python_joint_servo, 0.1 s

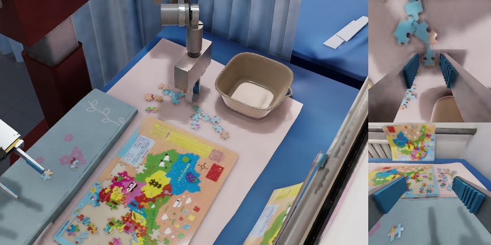R joints 47 -93 82 122 -33 -12 -153, 286 -397 151, 93 0 -36, 0 -100 0, 74. L joints 30 98 -25 -56 -50 95 122, 410 144 19, 0 -1 -100, -4 100 -1, 34. Camera 888 -686 1051, -33 54 -77, 85 52 0
right.servo_j([0.822, -1.620, 1.425, 2.136, -0.578, -0.213, -2.670])
right.gripper.move(0.074)
left.servo_j([0.515, 1.712, -0.432, -0.985, -0.881, 1.652, 2.122])
left.gripper.move(0.034)

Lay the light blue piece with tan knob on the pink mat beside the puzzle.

left.servo_j([0.504, 1.696, -0.381, -0.988, -0.924, 1.621, 2.111])
